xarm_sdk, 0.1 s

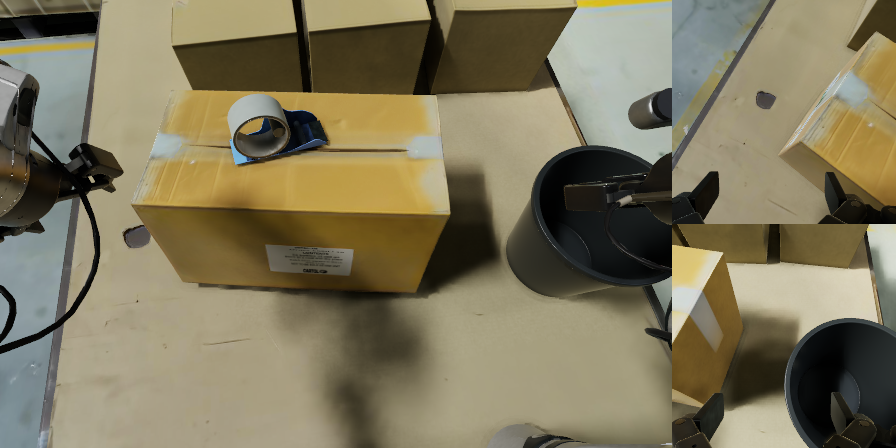R 347 -374 402, 49 -2 -87, 2 -100 4, 89. L 405 275 411, 33 10 -94, 44 -90 5, 89. Camera 138 -9 864, 40 -5 -91, -13 -99 0
right.set_servo_cartesian([347.5, -374.5, 401.9, 177.5, -29.1, 2.5])
right.set_gripper_position(845)
left.set_servo_cartesian([404.8, 275.2, 410.7, 176.6, -19.8, 27.4])
left.set_gripper_position(850)

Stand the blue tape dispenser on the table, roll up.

left.set_servo_cartesian([427.2, 243.5, 417.0, 176.3, -15.9, 36.4])
